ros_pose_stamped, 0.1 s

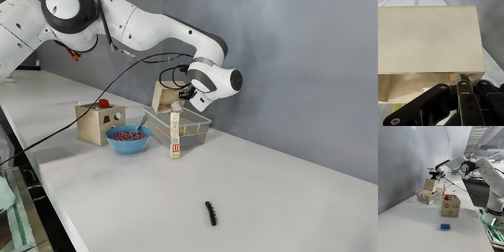R 705 -68 180, 20 91 -35, 98 -22 -1, 5. Camera 55 -740 356, 68 66 -32, 71 -71 6
pose: {position: {x: 0.7051, y: -0.0678, z: 0.1804}, orientation: {x: -0.644, y: -0.510, z: -0.443, w: 0.360}}
gripper: {position: 0.0052}

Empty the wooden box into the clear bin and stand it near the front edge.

pose: {position: {x: 0.7135, y: -0.0900, z: 0.1694}, orientation: {x: -0.625, y: -0.486, z: -0.481, w: 0.376}}
gripper: {position: 0.0000}
